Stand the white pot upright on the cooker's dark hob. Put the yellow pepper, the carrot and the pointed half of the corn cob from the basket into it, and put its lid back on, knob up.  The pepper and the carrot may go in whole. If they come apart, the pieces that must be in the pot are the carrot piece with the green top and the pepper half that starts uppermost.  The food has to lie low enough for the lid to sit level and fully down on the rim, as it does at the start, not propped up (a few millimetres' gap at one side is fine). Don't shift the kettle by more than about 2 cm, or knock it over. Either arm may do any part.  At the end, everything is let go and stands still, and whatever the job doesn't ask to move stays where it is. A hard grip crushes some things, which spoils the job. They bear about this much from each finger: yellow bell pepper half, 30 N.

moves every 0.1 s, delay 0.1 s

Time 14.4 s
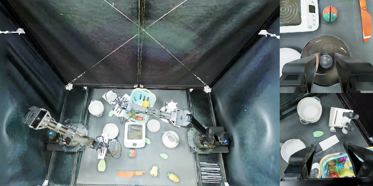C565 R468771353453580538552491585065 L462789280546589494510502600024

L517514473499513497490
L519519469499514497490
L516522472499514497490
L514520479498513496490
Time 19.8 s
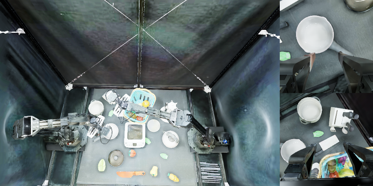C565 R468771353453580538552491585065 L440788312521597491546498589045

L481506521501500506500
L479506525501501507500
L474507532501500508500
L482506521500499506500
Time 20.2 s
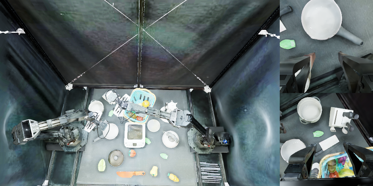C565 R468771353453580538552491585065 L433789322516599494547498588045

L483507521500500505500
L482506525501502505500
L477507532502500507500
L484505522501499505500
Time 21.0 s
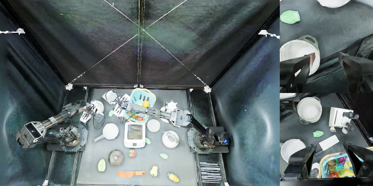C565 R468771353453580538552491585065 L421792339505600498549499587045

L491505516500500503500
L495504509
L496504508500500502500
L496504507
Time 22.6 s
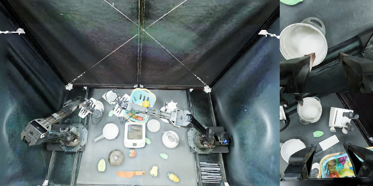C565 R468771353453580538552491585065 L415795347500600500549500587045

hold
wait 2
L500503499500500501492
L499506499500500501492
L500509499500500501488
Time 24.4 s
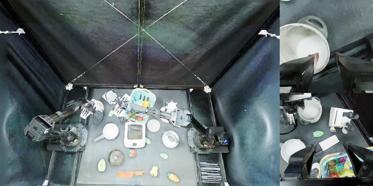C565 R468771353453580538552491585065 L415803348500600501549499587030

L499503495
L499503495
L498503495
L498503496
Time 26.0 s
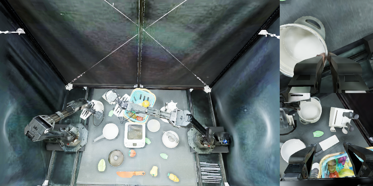C565 R468771353453580538552491585065 L415804347499600500549500587003

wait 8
R511501498497498497500 L500489499
R520501496494496494500 L501479499
R530500497492495491500 L506469494500499499498
R534497499491495490500 L511463490501497499499
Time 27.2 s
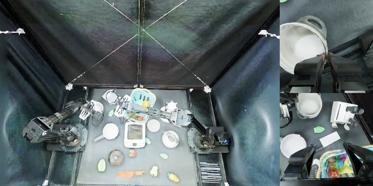C565 R471773351457584532548491587065 L414800345498600499550502587002

R531496500493496492500 L513466490501497499499
R530496498493496492500 L517469486501497499499
R530497496492495492500 L521471482501497498499
R531498496492494492500 L524472479501497498499
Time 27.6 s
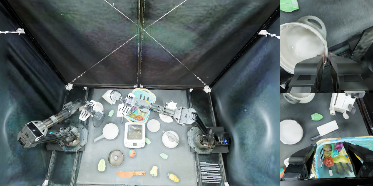C565 R481773350465591522542495591065 L418790339498600499546502589002

R531498497492495492500 L526475477501497498499
R531497498492495491500 L528478475501497498499
R531498497492495491500 L530481474501497498499
R531499495492495491500 L531483474501497498499
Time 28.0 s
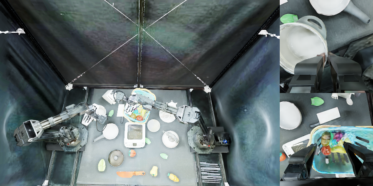C565 R491774349474596511535499594065 L426783330498600499542502591002

R531499495492495491500 L533486474501497498499
R531499495492494491500 L533488474501497499499
R527499496493495493500 L534491473501497499499
R523498496494496494500 L535492473501497498499
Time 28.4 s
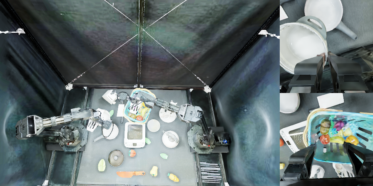C565 R500775347484599500529504596065 L435779319498600499537502593002

R520498497494497495500 L535493474500497498499
R514498498496498496500 L537495474500497498499
R509498499 L538496475500497498499
R505497499 L538497474501497497499
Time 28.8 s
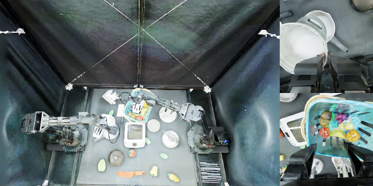C565 R506775346490599495526508596065 L446778310497600499534502594002

R503497499 L539498474500496497499
R503497499 L540499475500496497499
R503497500 L540500476500497497499
R502498500 L542501477500497497499
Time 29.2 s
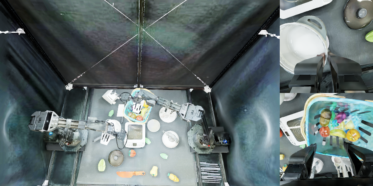C565 R506775346490599495526508596065 L457779300497600499529502596002

R502499500 L542502478500497497499
L543502479500496497499
L543503482500496497499
L545505484500496496499
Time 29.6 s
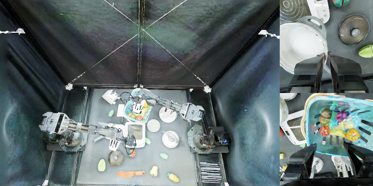C565 R507774346490599494526508596065 L469782292497600499525502597002

L545505486500496496499
L543505490499497496499
L538505495499497497499
L533503499500497497499
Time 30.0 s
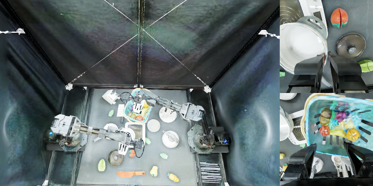C565 R507774346490599494526508596065 L482787288497600499522502598002

L529500501500497496499
L524498502500498496499
L517496503500498497499
L516495504500498497499
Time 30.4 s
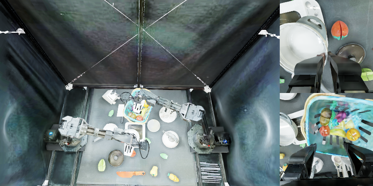C565 R507774346490599494526508596065 L489790287497600499520502598002

L515495506500498497499
L516495507500498496499
L516495508500498496499
L516494508500498496499
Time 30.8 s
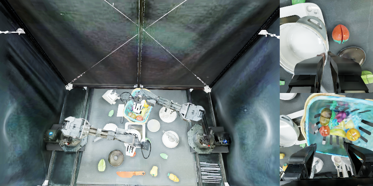C565 R507774346490599494526508596065 L491791287496600499519502598002

L516495508500498496499
L514493507500498496499
L511492506500499496499
L510491506500499496499
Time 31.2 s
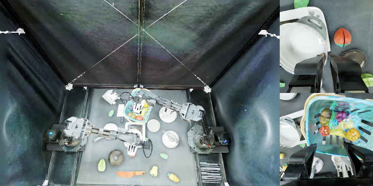C565 R507774346490599494526508596065 L493792288496600499518502598002

L509491505500499496499
L509491505500499496499
L509491505500499496499
L507492504500499497499
L504494502
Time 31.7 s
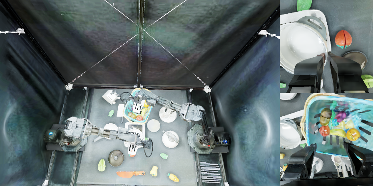C565 R507774346490599494526508596065 L495791288498600499518501598002

L502496501
L501497500
L500497500
L500498500
L500498500
L500498499
L500498500
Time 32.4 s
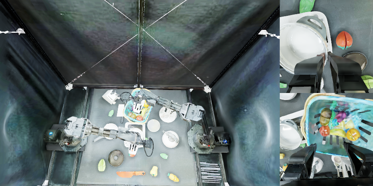C565 R507774346490599494526508596065 L496790289499600499517501598002

hold
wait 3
L499501502501500499499
L499503505502500498499
L498504508503500498499
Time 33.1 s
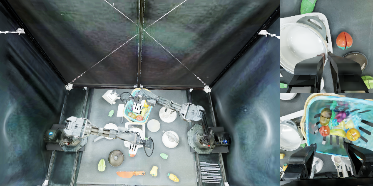C565 R507774346490599494526508596065 L496790289501600500518500598002

L495506509503499499499
L495507509503499499499
L495506509503500499499
L495506508
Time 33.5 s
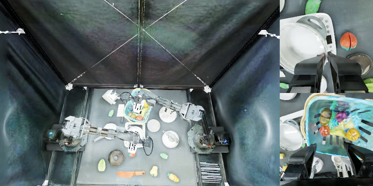C565 R507774346490599494526508596065 L496790292504600503518496598002

L496508507
L497509507501499501499
L497510508
L496511505
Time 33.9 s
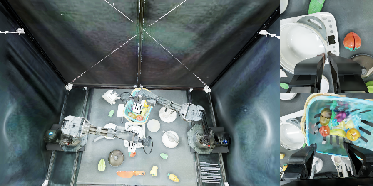C565 R507774346490599494526508596065 L496791294506600504517495598002

L495512504
L496513501
L496514501
L495512501
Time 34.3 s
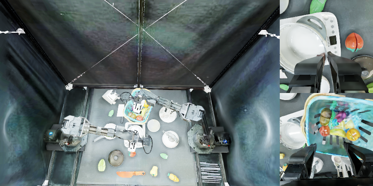C565 R507774346490599494526508596065 L496792294506600505517494598002

L495511501
L495511502
L495510501
L495510501
L495510501
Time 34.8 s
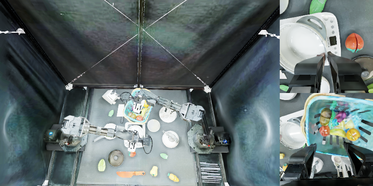C565 R507774346490599494526508596065 L496793294507600505517494598002

L497509502
L497506502
L500500500500500500499
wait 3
L501500500500500500540
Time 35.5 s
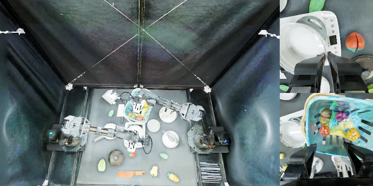C565 R507774346490599494526508596065 L495794294506600505517494598002

L500501500500500500540
L500500500500500500534
L500499500500500500514
hold
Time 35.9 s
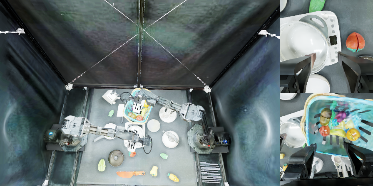C565 R507774346490599494526508596065 L496794295506600505517494598043

hold
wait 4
L500488500
L500476499
L495468491498503494500
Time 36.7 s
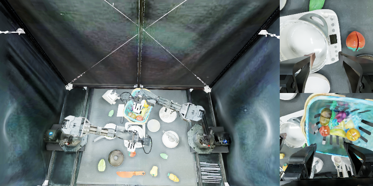C565 R507774346490599494526508596065 L495793295504600505517494598045

L488465482496505489500
L487471481495506490500
R501505502501501501500 L481490474495507491500
R502509504501502501500 L476503471495507490500
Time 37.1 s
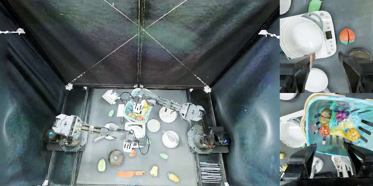C565 R507775346490599494526508596065 L491784291513599501520496598045

R502512507502503501500 L472510467495508489500
R502507506502502501500 L481507475496506492500
R503512508502504502500 L481510477496505493500
R505518510503505502500 L479515476496505492500
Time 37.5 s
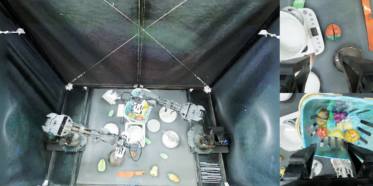C565 R507778348489599496527507596065 L484787283523597495527498596045

R506523513504506502500 L476519472495506490500
R505517510502504501500 L482514477496505493500
R504515510502504502500 L484515480496504493500
R504516509502504502500 L484517482496504493500
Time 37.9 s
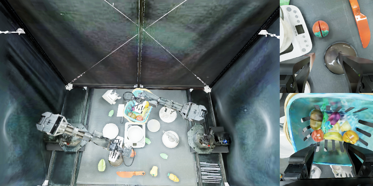C565 R509785352487599500532504595065 L477792276532594489532500595045

R503516509503504502500 L484517481497505493500
R503513508503504501500 L485515482497504494500
R503510507502503501500 L488513486497503495500
R502505504 L492508490498503497500
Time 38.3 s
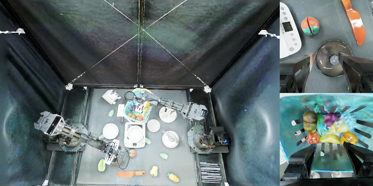C565 R510790354485599504536502593065 L472797271539591485535501593045

R501505503 L493508493499502498500
R501505503501502500500 L494508493499502498500
R501506503 L494509492499503498500
R502507503501502500500 L494509493499502498500
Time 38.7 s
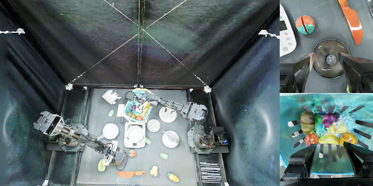C565 R511792355485599505537501593065 L471799269542589482537501593045

R502507503 L493510493
R502507502500502500500 L493510493499502499500
R502506503 L494509494
R501505502 L495507496
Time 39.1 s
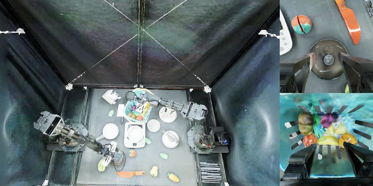C565 R511793356484599506538501593065 L470801268544588481538501592045

R501504501 L496506497
R501504500 L496506497
R501504500 L496506497
R500503500 L496506497
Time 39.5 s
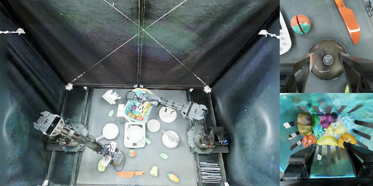C565 R511793357484599506538501592065 L470802267544588480538501592045

R500503500 L497504498
R501503500 L499502499
R501502500
R501503500
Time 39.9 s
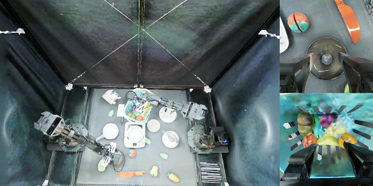C565 R511794357484599506539501592065 L469803267543588480539501592045

R501502500
R500502500
hold
hold
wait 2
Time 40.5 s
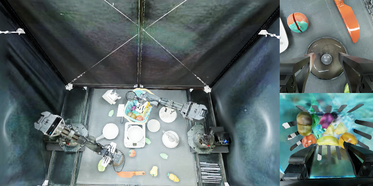C565 R511794357484599506539501592065 L469803267543588480539501592045

hold
R499501501501504500479 L500503500
R498503501501508500479 L500505500
R498505500500510500488 L500508500
R498505499500508500500 L499507500
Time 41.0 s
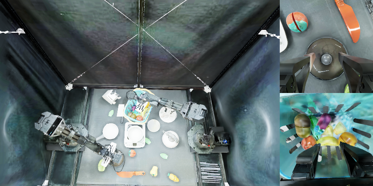C565 R511795357485599507546500589046 L469804267543588480539501592045

R497504499500507500500 L499507500
R497505499500508500500 L499508500
R496504498500509500500 L500509501
R496503497500507500500 L500507500
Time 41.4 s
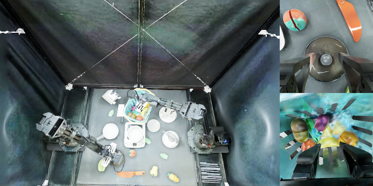C565 R512797358486599509556500583045 L469806266543588480539501592045

R495504497500505500500 L500506501
R494504497 L500506501500500499500
R494505497501502501500 L499506501
R495506498501502501500 L500506501
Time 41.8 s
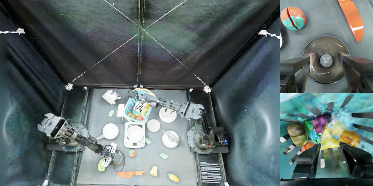C565 R512799358488599509562500578045 L469809266544588480540501592045

R495506497501502501500 L500506500
R497508496 L500503500
R498508495 L499502501
R498508495
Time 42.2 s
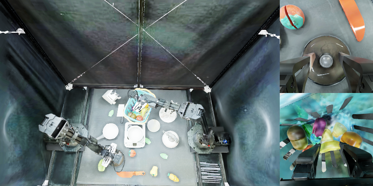C565 R511801359487599511565500576045 L469810266544587480540501592045

R498509495
R498509495
R498510495
R500500500500500500500 L500500500
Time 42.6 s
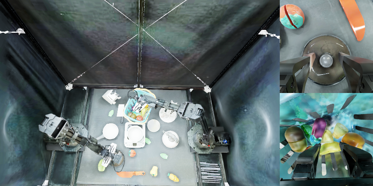C565 R510804359487599511565500576045 L469810266544588480540501592045

R500500500
R499497500
R498497500
R498497500
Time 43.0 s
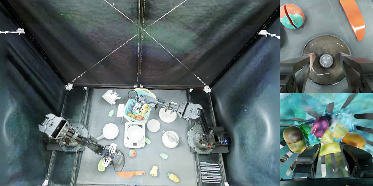C565 R511804358487599511565500576045 L469810266544588480540501592045

R497500499
R497502498500498501500
R497502498
R498504497
R498507496
R498508496
